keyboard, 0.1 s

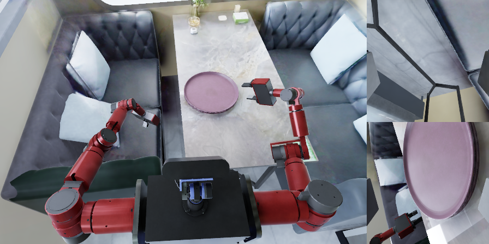R 346 913 824, -63 54 56, 46 84 -29, 78. L -213 1119 756, 24 95 22, -87 11 49, 77. Camera 1366, -1 83 56, 100 2 0

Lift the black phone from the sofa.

L> a34 f27 s16 k1 e7 j5
